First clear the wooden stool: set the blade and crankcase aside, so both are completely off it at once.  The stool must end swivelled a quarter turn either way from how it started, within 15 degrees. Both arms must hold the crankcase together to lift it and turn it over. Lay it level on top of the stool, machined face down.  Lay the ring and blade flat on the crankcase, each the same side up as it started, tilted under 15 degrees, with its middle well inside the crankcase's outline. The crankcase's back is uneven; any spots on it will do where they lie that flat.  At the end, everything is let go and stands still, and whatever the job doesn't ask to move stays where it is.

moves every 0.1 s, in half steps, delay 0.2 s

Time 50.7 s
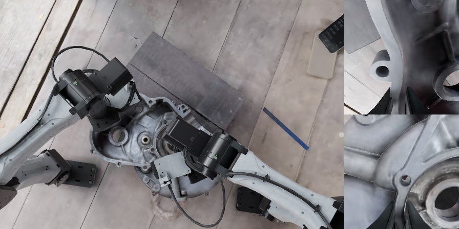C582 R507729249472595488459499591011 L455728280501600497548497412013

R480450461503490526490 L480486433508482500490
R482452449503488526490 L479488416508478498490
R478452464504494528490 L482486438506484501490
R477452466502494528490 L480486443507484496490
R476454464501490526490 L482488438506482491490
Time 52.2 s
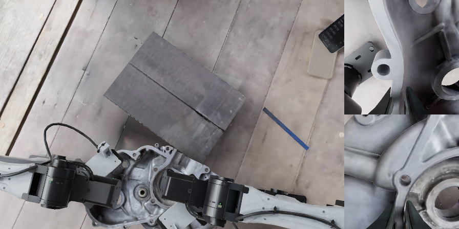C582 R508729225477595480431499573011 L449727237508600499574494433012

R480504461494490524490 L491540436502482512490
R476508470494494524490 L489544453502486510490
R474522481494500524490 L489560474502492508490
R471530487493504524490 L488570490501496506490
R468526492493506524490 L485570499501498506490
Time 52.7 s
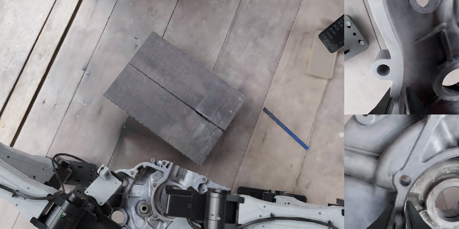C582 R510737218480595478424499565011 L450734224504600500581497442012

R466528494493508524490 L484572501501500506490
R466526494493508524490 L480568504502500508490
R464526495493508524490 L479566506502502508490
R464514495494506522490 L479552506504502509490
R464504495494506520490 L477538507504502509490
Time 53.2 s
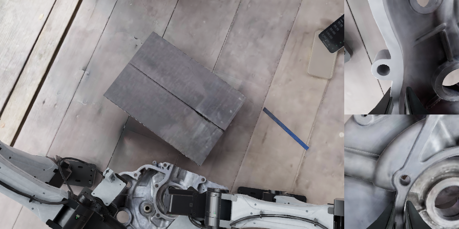C582 R511751218479595478423498564011 L451749222504600500582496443012

R464498495493506518490 L477530509504502509490
R464494495493506516490 L475526509504502509490
R464486495493506516490 L477516509504502509490
R466484494493506516490 L477510509504502511490
R466486494493506516490 L477510509504502511490
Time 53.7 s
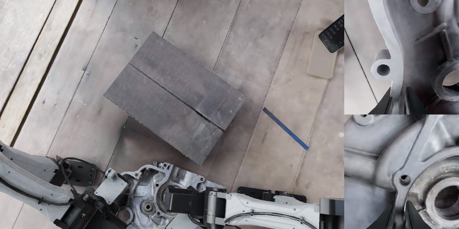C582 R511758218479595478424498564011 L451757222505600499582495443012

R471486496495506515531 L481508508504502511534
R477486498496506513531 L485504507504502511534
R487488498498506509524 L491500506504502509526
R506492499 L499496506503502505500
R510494498498504500500 L501492504
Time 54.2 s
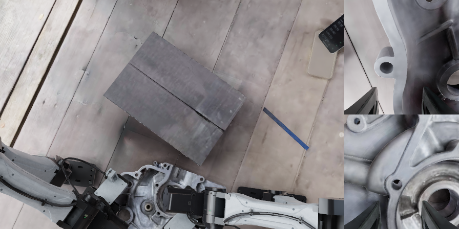C582 R508758218475594478424496565040 L449759222501600500582499443044

R510494498 L503490504
R510498498 L501490506
R512498498 L501492506
R512498498 L499492506
R510498498 L499492506
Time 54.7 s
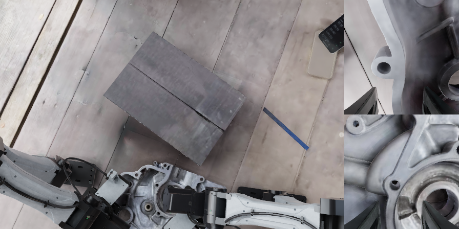C582 R508758218474594478424495565041 L449759222500600500581500441045

R512498498 L499492506
R512498498 L499492506
R512498498 L499492506
R512498498 L499492506
R512498498 L499494504
R510498498 L499498504
R508500498
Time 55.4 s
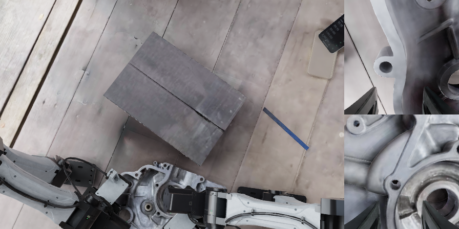C582 R508758218474594478425495566041 L449758222500600500581501442045

R504500499
hold
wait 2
R502486500 L500486502
R500470500 L502474502
R500430500500502500500 L502438502
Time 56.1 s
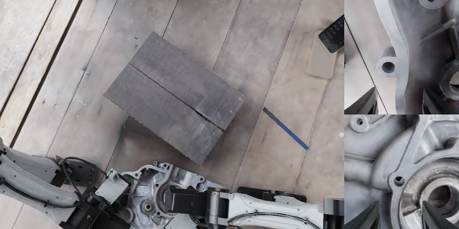C582 R509757218475594478425495566041 L449758222499600501581501442045

R492392502500504502500 L500410502
R495396507498516500505 L499402516502506500500
R507422513496526493505 L493410536505512503500
R522458516497530484500 L487432547508516509500
R520474520497538484500 L491456565508528509506
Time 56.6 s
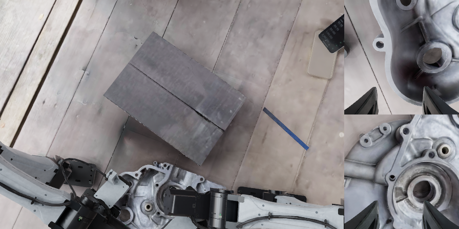C582 R507742218471593479428493569044 L453743221503600498581496442045

R511478524497542486500 L497472578505540507506
R506482521498536492500 L497486566505538505500
R501482524499538494507 L502490563503548504500
R499486525499542494507 L511494565502554502500
R496486523501534496500 L513496555500544500500
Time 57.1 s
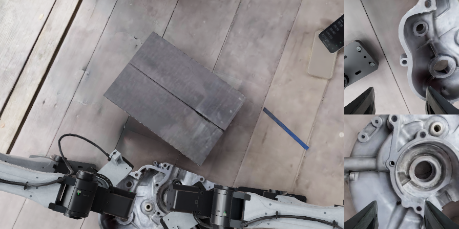C582 R511739221475595482445502583047 L453735235500600500575500433050

R494486524502536498500 L516498558500550500508
R495486527501540496500 L519500566500554500508
R494486524502534498500 L519500555500544498500
R495486525500538498508 L524500556502550498500
R495488527500542498508 L529500564501554496500
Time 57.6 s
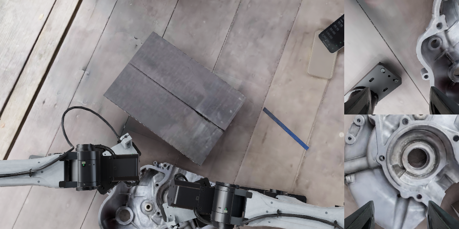C582 R513738225477596486466505594052 L455735248498600500559501419057

R494488524502534498500 L527500556501544496500
R495488525502536498500 L531500563501546494507
R495488527501540496500 L532500569503552493507
R494488524502534498500 L531498561503542493500
R495490525501538496507 L533500565503546493500
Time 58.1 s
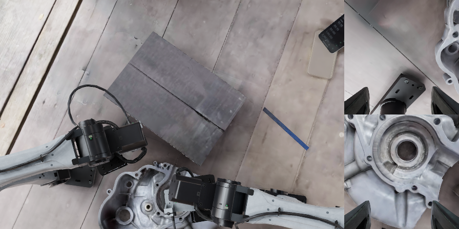C582 R514738228478597490487508599059 L457735260497600499539500408062

R495492527501540496507 L533500571503550493500
R493492526501534496500 L529500562503540493500
R493492528501538496500 L532502567503544493507
R493492528501540494500 L533500573503548493507
R495492525501534496500 L531500563503540493500
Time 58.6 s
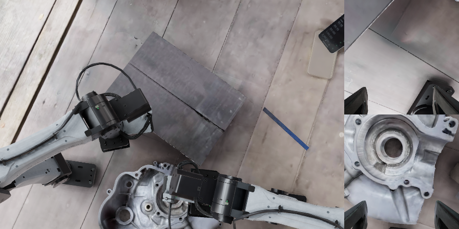C582 R514738231479598493510509599065 L461734273497600499517499402065

R495492527501536494508 L532502569503542493505
R498492529501540494508 L531502571503548495500
R495492525501534496500 L529502564503538495500
R497494527501538494500 L530504567503542495500
R497494527501540494500 L529502572503544495500
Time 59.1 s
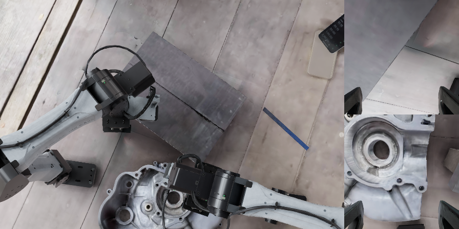C582 R515737235482598496533510594073 L465734286498600499495499400074

R495492525501534494500 L525502562503536495500
R497492527503536493507 L526504568502540498507
R498492529503540493507 L526504570502544498507
R497494527503534495500 L524504560502536498500
R500494529503538493500 L521506563500540498500
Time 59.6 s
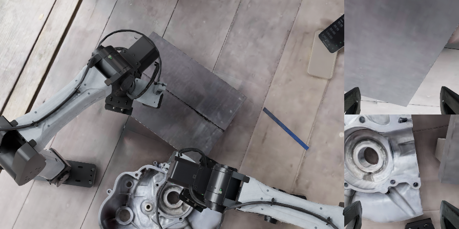C582 R516737238486599497553510584078 L469734299499600500473500404079

R500494531500540492500 L522506567500544500500
R497494527503534493500 L520504559500536500500
R500494529503536493507 L520508561498538500507
R500494529502540491508 L518508562496542501507
R499494527503534493505 L517508554498536500500
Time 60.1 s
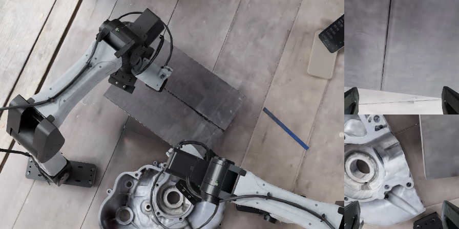C582 R516737241490599498572508569081 L473734313500600501453501412082

R500494529502536491500 L516510558496538501500
R502496530502540491500 L516510558495542503500
R502494528503532493500 L516508552496536501500
R502496528503534493507 L514514550498536500507
R501494526502534491507 L510514541498536500507
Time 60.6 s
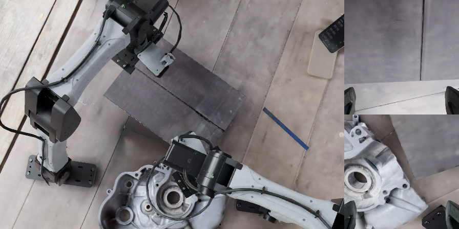C582 R517736245494600499586506551087 L477733327501600502435502424087

R499494527502534491500 L515510546502534500500
R501496526502530491500 L515514544502530498500
R503496524503526493500 L511516535502526500500
R502496522503522493500 L510516529502522500500
R500496518505518493500 L509514523500518500500
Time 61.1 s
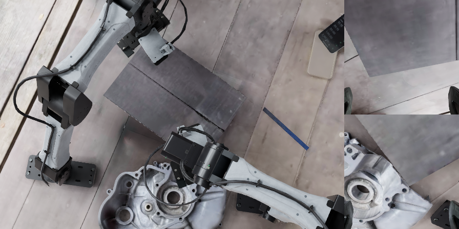C582 R517736248496600498594504533093 L480733337503600505422505438093

R499496516505516493500 L508514521500514500500
R501496516505514493500 L507516517500512500500
R502496518505512495505 L507518515500512500505
R502496518505512495505 L507518517500512500505
R502498518503512495500 L510516520502510498500
